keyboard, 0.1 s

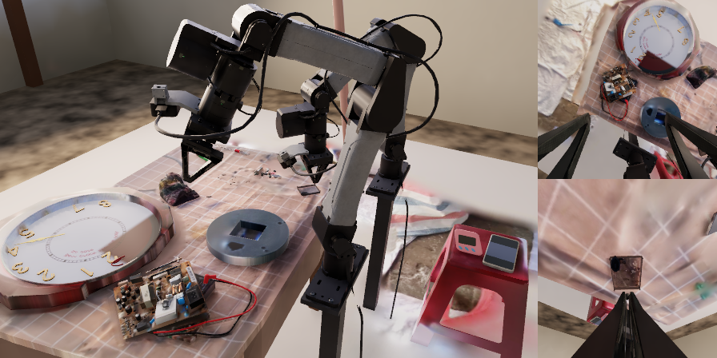R 122 604 1061, 4 100 2, -26 -1 96, 7. L -131 348 676, -46 89 0, -2 -2 100, 98. Camera 644, 0 50 87, 100 1 0

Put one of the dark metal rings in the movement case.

R> f3 x3
